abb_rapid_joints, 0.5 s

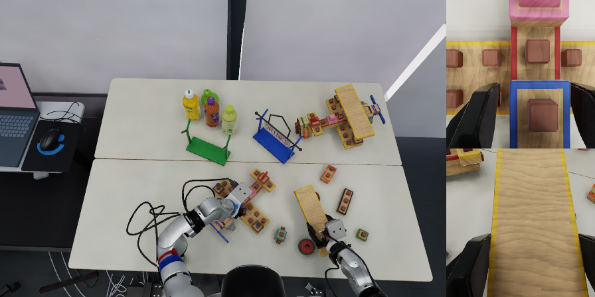R joints 15 -74 15 -13 60 -10 8, 259 -240 85, 84 33 -44, 38 -93 2, 63. L joints -67 34 -52 8 -77 65 19, 322 14 43, 35 -34 -87, -70 -71 0, 49. Camera 41 49 1048, 44 2 -90, 2 -100 -2
T_ROB_R: MoveAbsJ [14.6,-73.7,14.9,-12.6,60.0,-10.2,8.1], vmax, fine, tool0;
T_ROB_R: g_MoveTo 63.2;
T_ROB_L: MoveAbsJ [-66.9,33.5,-51.8,7.8,-77.4,64.6,19.2], vmax, fine, tool0;
T_ROB_L: g_MoveTo 48.6;

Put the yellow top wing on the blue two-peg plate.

T_ROB_R: MoveAbsJ [14.1,-74.8,15.0,-14.4,60.0,-8.7,7.4], vmax, fine, tool0;
T_ROB_R: g_MoveTo 48.3;
T_ROB_L: MoveAbsJ [-66.5,37.2,-46.4,0.2,-86.1,70.3,27.8], vmax, fine, tool0;
T_ROB_L: g_MoveTo 49.7;
